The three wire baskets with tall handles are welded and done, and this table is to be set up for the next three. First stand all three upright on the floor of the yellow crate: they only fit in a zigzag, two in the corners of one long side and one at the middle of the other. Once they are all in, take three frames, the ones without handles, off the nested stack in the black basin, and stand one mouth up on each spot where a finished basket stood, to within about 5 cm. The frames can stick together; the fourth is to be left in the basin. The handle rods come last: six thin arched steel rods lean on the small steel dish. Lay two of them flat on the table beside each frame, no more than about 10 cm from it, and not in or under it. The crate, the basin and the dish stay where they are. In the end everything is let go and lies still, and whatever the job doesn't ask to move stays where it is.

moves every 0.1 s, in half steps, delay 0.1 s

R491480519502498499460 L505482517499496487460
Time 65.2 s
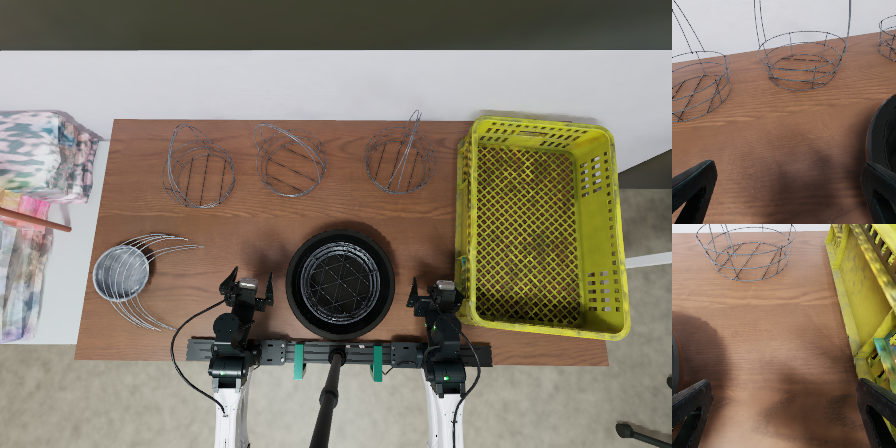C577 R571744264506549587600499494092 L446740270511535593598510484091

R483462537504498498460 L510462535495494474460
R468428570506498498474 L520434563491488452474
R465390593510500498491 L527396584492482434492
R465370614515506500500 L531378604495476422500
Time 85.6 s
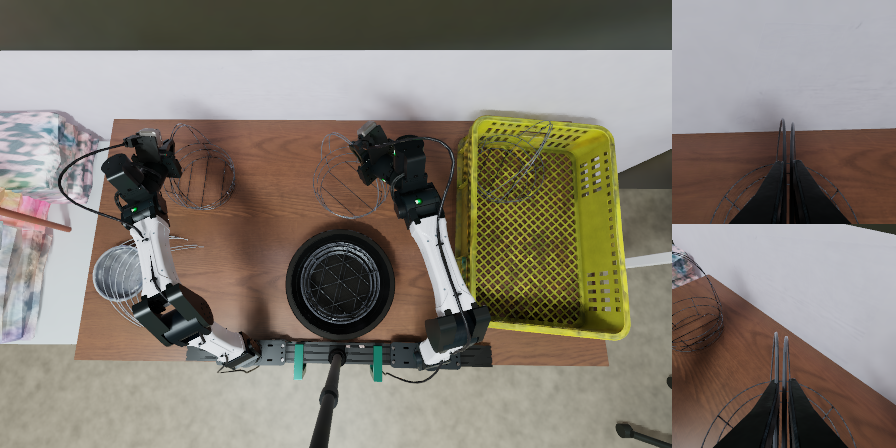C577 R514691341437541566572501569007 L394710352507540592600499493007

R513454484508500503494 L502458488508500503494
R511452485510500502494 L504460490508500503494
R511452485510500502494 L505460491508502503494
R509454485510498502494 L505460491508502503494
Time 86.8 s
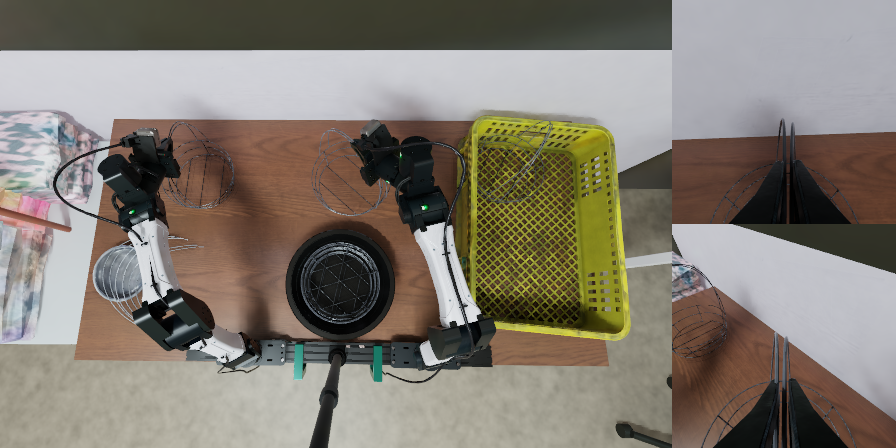C577 R514684338436537567572499570007 L395705350507537593600500492007

R499506503 L498502501
R499508503 L498504501
R499508503 L498504501
R499508503 L498504501
R499508503 L498504501
R501508502 L498504501
R499506503 L498504501
R499508503 L498504501
R499506503 L498504501
R499506503 L498504501
R521498487499506498494 L519504499502502499494
R542492471499512498494 L540504496
R581476440497524499494 L591506490504510498494
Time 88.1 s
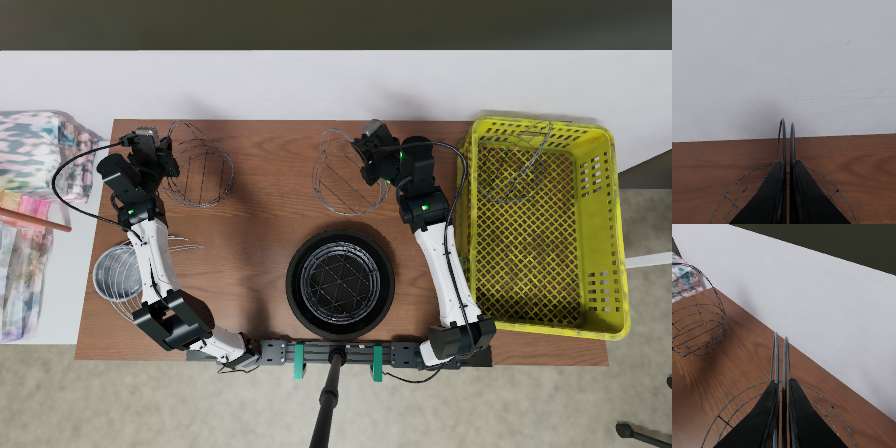C577 R516685338436538567572500569007 L395704351507535593600501492007

R613456413499534498494 L638514481503514497494
R629436400502540499494 L666508478502518495494
R631432399504542500494 L667506474504516494494
R629450405500542500494 L658508473505512496494
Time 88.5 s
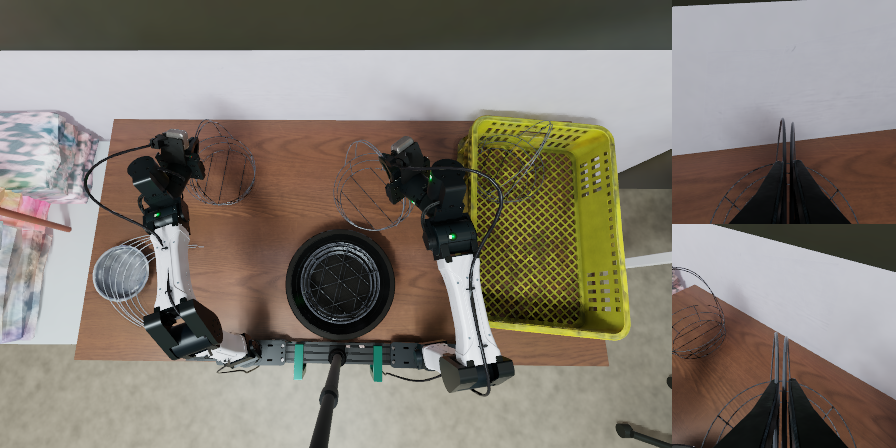C577 R535675323449538577583498556007 L420703349518532593598501480007

R630468411496544502494 L653514471502510495494
R632480423496546500494 L651520473500510496494
R636484432496548500494 L648520475498508496494
R644492446496550502494 L645518478498508496494
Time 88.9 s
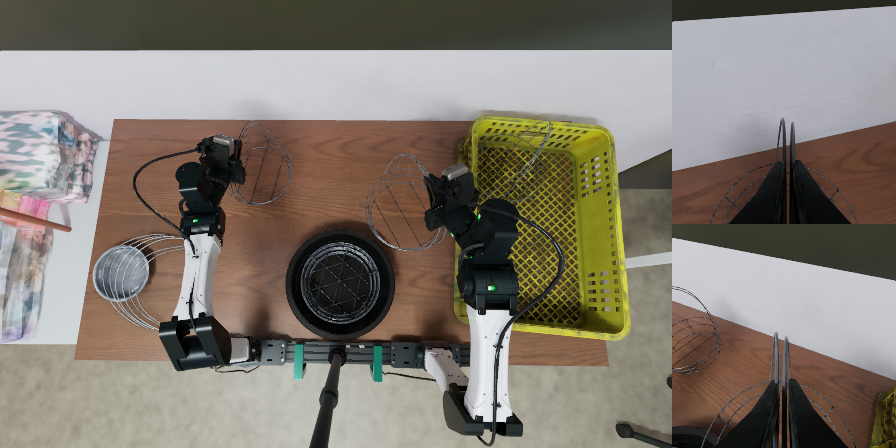C577 R557667308469538587594498535007 L448702347529528591595501469007

R649500457496554502494 L644516481498506496494
R655508467496556502494 L643512484498506496494
R658516473494558502494 L642514486497504499494
R660518474495560504494 L640512493496504500494
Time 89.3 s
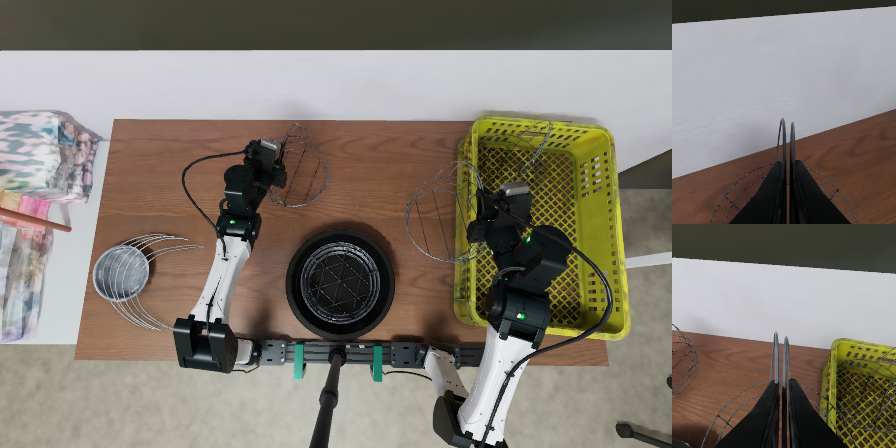C577 R584665302496538593600498506007 L476702344539527588591500459007

R661518476495560504494 L642508503497504499494
R662518478495560504494 L643510510497504499494
R666516482497560503494 L643514510496504500494
R668504482501562502494 L625526508494504500494
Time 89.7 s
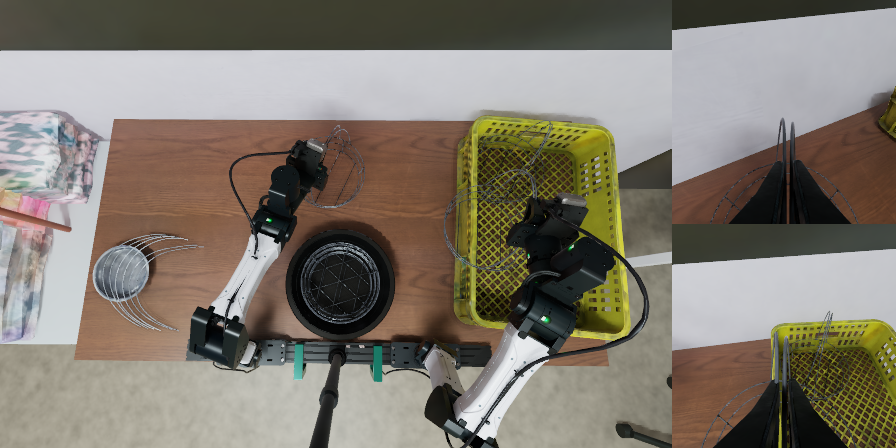C577 R613668297527541587596499471007 L505700343548526584587500450007

R668492477504564498494 L605532508496502502494
R667492474504564498494 L560550509
R667496474503564501494 L526566511496494502494
R651528478503554501494 L506568508496492502494
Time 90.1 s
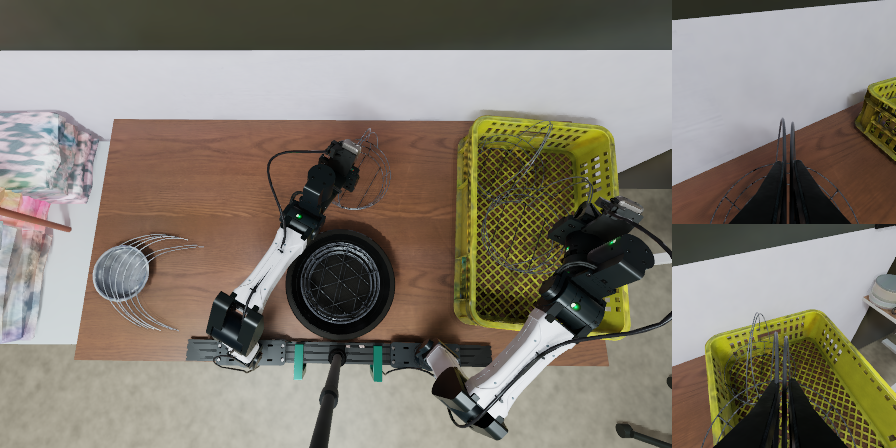C577 R637668295550541577584499446007 L517703343551525582585500447007

R635554485502546499494 L499576503494492502494
R611598490501534502494 L497586499489494505494
R596646497496528506494 L498586501487494505494
R587664511494520511494 L498574501489496505494
